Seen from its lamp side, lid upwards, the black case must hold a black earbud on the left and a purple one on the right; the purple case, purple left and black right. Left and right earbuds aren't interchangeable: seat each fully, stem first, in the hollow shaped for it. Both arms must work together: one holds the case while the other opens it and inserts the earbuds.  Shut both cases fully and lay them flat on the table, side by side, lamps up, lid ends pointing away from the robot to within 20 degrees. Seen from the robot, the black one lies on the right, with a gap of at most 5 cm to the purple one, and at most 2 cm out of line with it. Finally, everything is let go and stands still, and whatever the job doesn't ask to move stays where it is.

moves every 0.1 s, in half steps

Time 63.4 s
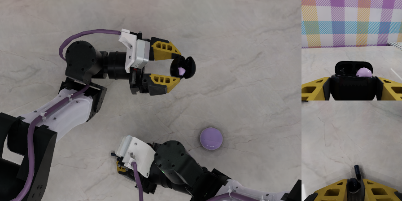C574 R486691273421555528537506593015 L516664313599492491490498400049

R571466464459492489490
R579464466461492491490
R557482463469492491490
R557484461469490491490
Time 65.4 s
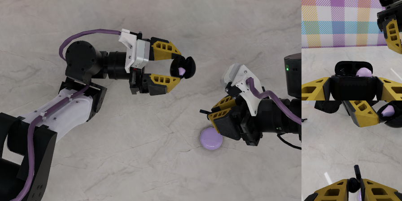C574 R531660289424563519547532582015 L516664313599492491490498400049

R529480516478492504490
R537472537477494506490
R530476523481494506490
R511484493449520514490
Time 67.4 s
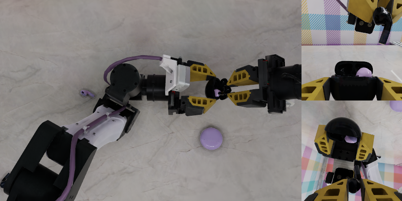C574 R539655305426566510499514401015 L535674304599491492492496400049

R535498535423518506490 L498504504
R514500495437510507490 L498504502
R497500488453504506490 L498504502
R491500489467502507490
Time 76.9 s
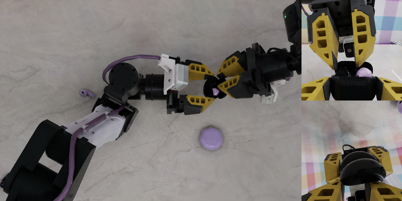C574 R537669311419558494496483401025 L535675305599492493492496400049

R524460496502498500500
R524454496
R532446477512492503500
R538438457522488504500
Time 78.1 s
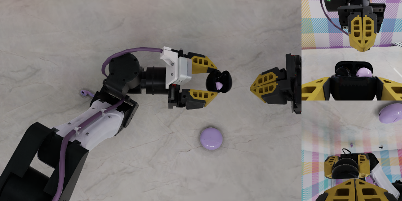C574 R551663305417556505492497400000 L535668306600494493493498400049

R492516529509498507500 L497508494
R486512519507498507500
R485508515507498507500 L500494500
R481510510505498506500 L500492500
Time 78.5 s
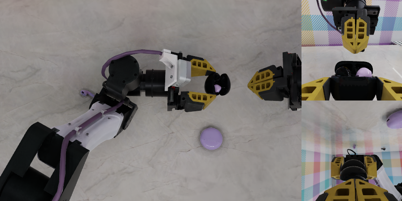C574 R551666307417555507492499400000 L535670305600495493493497400049

R482512505502498506500 L500492500
R482516503500496506500 L500492500
R482516503500496506500 L500494500
R480516500502496506500
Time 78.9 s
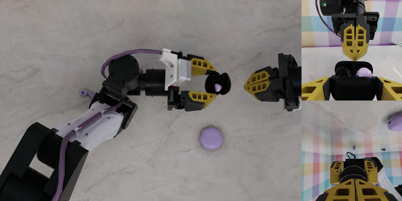C574 R549668307417555506492499400000 L535669305600494493493498400049

R484512501
R486506501
R490500505
R490500503
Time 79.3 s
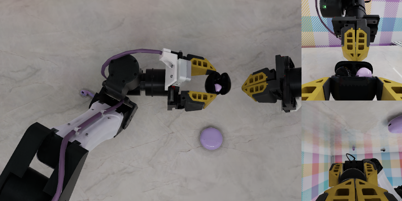C574 R549669307416555506493499400000 L535669305600494493493498400049

R490500503
R490500503
R490502501
R494500502
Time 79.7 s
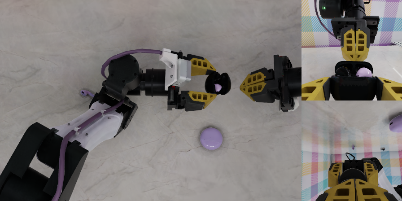C574 R548669308415553505493499400000 L535669305600494493493498400049

hold
hold
hold
hold
R490508503498502494500
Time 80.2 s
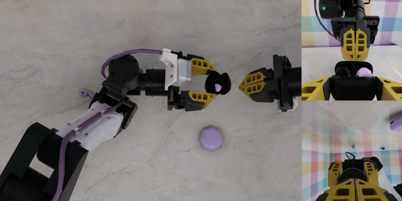C574 R547669308415552505493499400000 L535669305600494493493498400049

R480514504499504488500
R476512504499504488500
R479504506501504488500
R493488511503506490500
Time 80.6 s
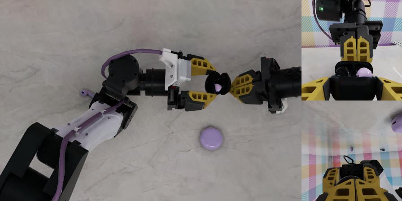C574 R542671307416554503494497400000 L535669305600494493493498400049

R501480512505506490500
R505474508505504490500
R505468506507502493500
R503460508509502493500
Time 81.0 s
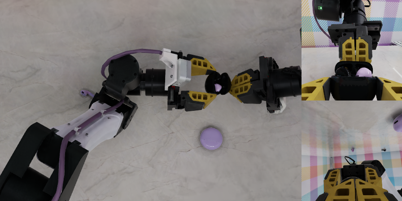C574 R542672308416554504493495400000 L535669305600494493493498400049

R501454508509502493500
R497448508509502493500
R495442510509502493500
R493442509509502493500
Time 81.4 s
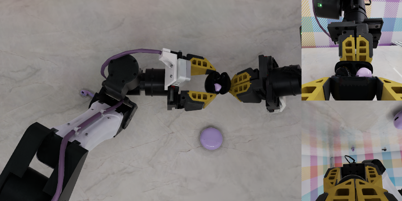C574 R541670308417555504492495400000 L534669306600494493493498400049

R489440509508502495500
R489444507508502495500
R490446505508500497500 L502502496
R492448505508500497500 L504502496
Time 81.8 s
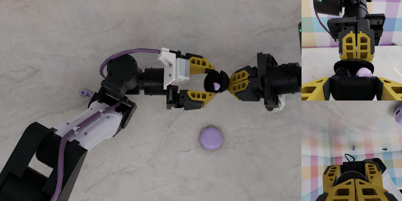C574 R540669308417556504492495400000 L534668306600494494494499400049

R495450508508500497500 L504502496
R502454506508502497500 L502502496
R503456506508502497500 L502502496
R504458504508502497500 L502502496
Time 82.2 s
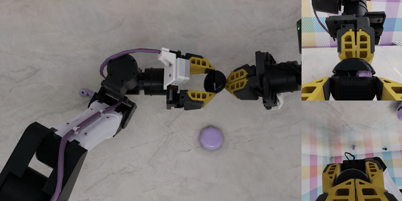C574 R539668308417556504492496400000 L534668306600494494494499400049

R504458504508502497500 L502502496
R504462504506502497500
R504478504
hold
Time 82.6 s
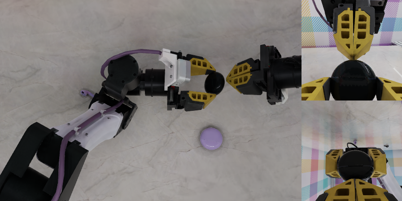C574 R539661309417556507492500400000 L534669306600494493493498400049

R504510498
R502510498
R502508500
R500508500
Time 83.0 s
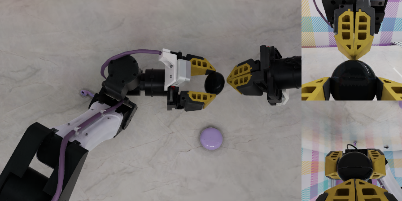C574 R540662309418557507491499400000 L534669305600494493493498400049

R500506500
R500506500
R500506500
R500506500
R500506500
R508504497
R517502491498498500500
R541498493
R561492495500498500500
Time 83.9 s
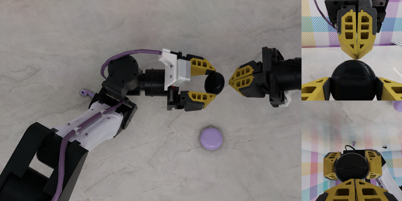C574 R542661308418557506491498400000 L534669305600494493493498400049

R552492500 L499506508493488507490
R530500496 L497512516487474513490
R507506491 L494514522484464519490
R497506492 L496508528486458519490
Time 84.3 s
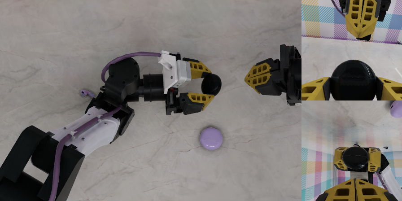C574 R548660309419558508490499401000 L533672306600501504504489401049

R498506496 L494506528486454521490
R498506498 L490512525484454521490
R498504500 L484518519482454523490
L481518516482454523490
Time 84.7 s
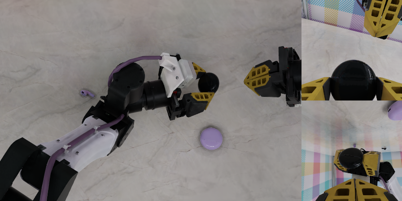C574 R548662308419558506491498400000 L532673307596514524526480406049

R498496502 L477518514482454525490
R498494500 L475516514482454525490
R498496500 L475516512482454523490
R498496500 L473520510480452522490
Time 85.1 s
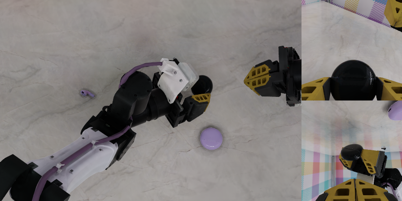C574 R548661308419558506492499400000 L530676306586530541548477416049

L469522508478452522490
L467524505478452522490
L465522505478452522490
L463522505478452522490
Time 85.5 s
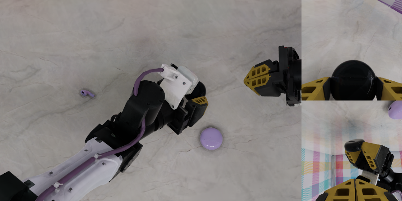C574 R548661308418557506492499400000 L527680305571546553567476430049

L464524503478450522490
L464524501478450522490
L466520501478450520490
L467512505480450520490
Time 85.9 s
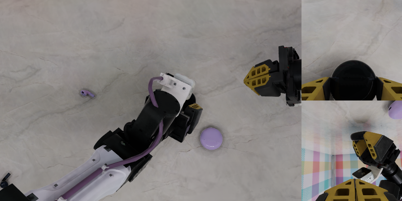C574 R548661308418557506492499400000 L522687301551563559584480449049

L471500510484450519490
L473496512486450519490
L471502508484450521490
L470512504482450523490
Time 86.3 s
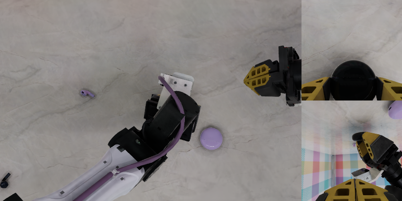C574 R548661308418557506492499400000 L520685301532571562594486469049

L468524499480450524490
L464542493476450528490
L472558494473448532490
L478564494471448534490
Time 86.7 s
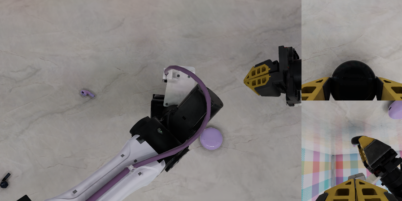C574 R548661308418557506492499400000 L520684303512579561599492490049

L488554499478456528490
L488546499484466521490
L484542501489474517490
L486538503493480515490
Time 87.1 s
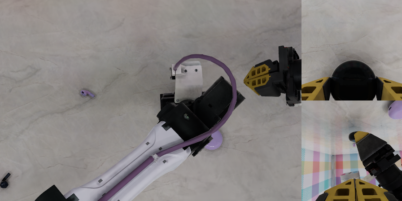C574 R548661308418557506492499400000 L522686304501582557600497504049

L490538505495484514490
L488544501495488512490
L488550499497492512490
L488554499497494512490
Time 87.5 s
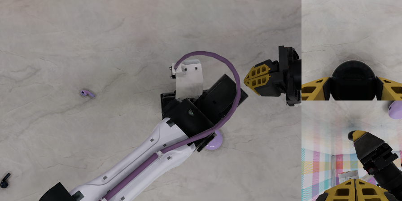C574 R548661308418557506492499400000 L522686305497583555600498508049

L490554499497494512490
L490552499497494512490
L492548501497496510490
L492540501499496510490
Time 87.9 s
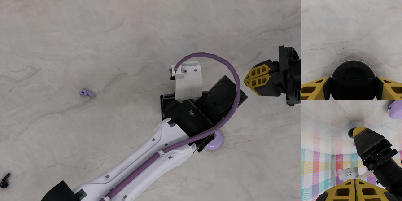C574 R548661308418557506492499400000 L522688304496584555600499509049

L492538501499496510490
L492538501499496510490
L494532502499496508490
L496518502
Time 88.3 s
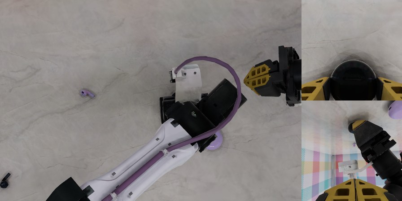C574 R548661308418557506492499400000 L522692304493583555599502510049

L498504502
L498504502
L498504500
L498504500
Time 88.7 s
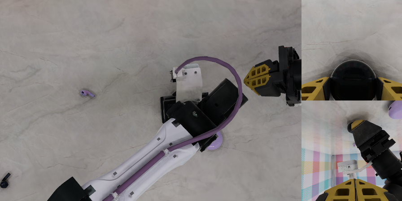C574 R548661308418557506492499400000 L522692305492583555599502510049

L496504498
L498504498
L498504498
L498504498
L498504498
L498504498
R509504491503492488540 L498504498498500500527
R516510481504482478540 L498504498498500500527
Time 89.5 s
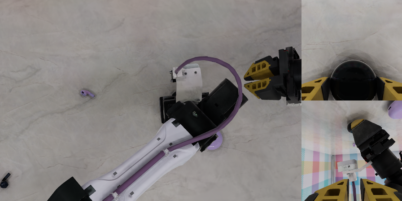C574 R548661308418557506492499400015 L522692305492583555599502511052

R528510478509474467540 L498498498498500500524
R534516475509470461531 L500490500
R539524469510468457523 L500484500
R539528465508466454508 L500476500
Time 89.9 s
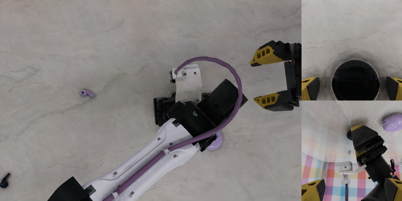C574 R552659307428570502505508400069 L521693304491583554599504511075

R531528468537440465500 L502468500
R522522476564412477500 L504460502
R515518483585388487500 L502452502500500498500
R511514489597376492500 L498448498500502500500
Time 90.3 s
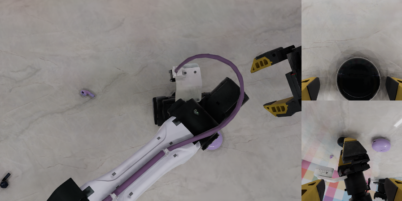C574 R554660304435576498542534416069 L521690304490584553599505511075

R509514491603370494500 L515434511507506491500
R507516493605368495500 L532422525513510483500
R507516493603372496500 L511410539518510479500
R507516493601374496500 L486398551520510478500
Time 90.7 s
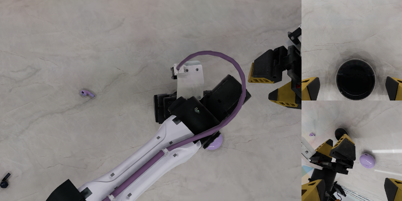C574 R554661302436576499575563478069 L521688305491584554599505509075

R506514495579400496500 L478402544518508477500
R506514495573406496500 L456408553518504479500
R506514495573408496500 L448420552518504479500
R506514495571410496500 L446436544515506483500
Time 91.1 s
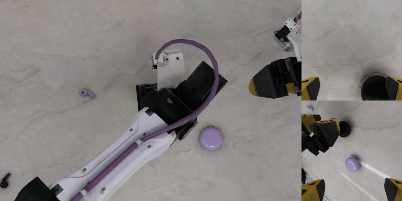C574 R555661302435576499573562529069 L513684309493583556599502510075

R504514496573408496500 L444442546513506483500
R504514496575406496500 L444442550515506483500
R504512496572410498500 L448442548518506481500
R504512496572408498500 L446442548520506482500
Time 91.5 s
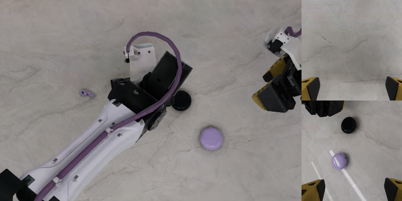C574 R556662302435576499551544574069 L499686313492584554599501513075

R504512496574406498500 L446444550522506480500
R504512496572410498500 L452444550522506480500
R504512494580398499500 L476438542522508482500
R504512494591386497500 L501432534521510484500
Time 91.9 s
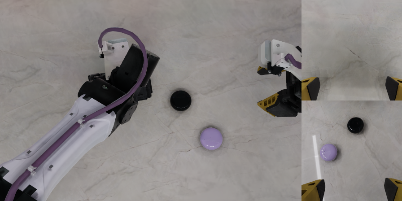C574 R556663303435576499506507600069 L487688318493583555599498516075

R513520487571400486500 L518430526519510486500
R524528480550422472500 L523432518519510486500
R524536478534444459500 L521432518517510487500
R524540478526458452500 L521432518517510487500
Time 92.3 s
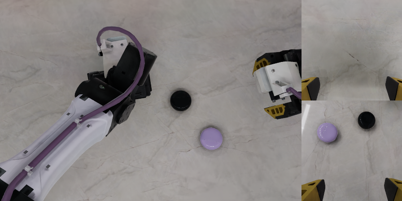C574 R558665302442581496472484595069 L487687318494583556599497515075

R506544472524466450500 L517438515515508487500
R490548473524470448500 L511454513513504491500
R472550472522472450500 L505478506506502495500
R462552473522474452500
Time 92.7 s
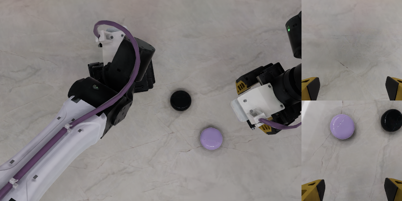C574 R552671295464593494449486585069 L490678321501578563599490511075

R473544482519482461500 L498512498
R473544482517484465500 L496510498
R475540486515486467500 L496508500
R473538484515486469500 L496508498
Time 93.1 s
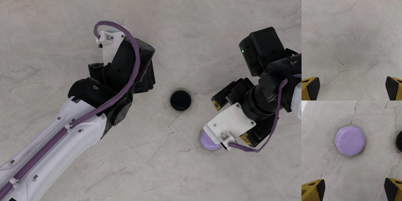C574 R544677290479598495436490576069 L490678321502578563599490510075

R483528489512490477500 L498508498
R491530491510492477500 L500508498
R496530496510494479500 L500504500
R497534494508492477500 L498504500
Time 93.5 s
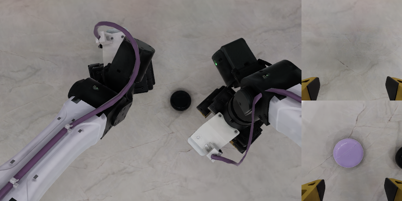C574 R539678288485599497431492572069 L490679320501578562599490510075

R493536489506490478500 L498504500
R501538492504494480500 L500504500
R508538497501496482500 L500504500
R508538499503498482500 L500504500
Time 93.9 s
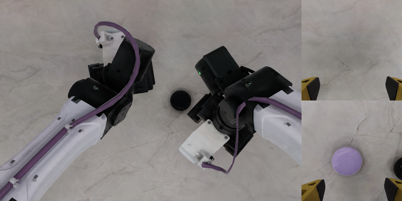C574 R536679287490600498426494567069 L490679320501578562599490510075

R506538497503496484500 L498504500
R502538496503496484500 L500504500
R504540496503496484500 L500504500
R510538497501498484500
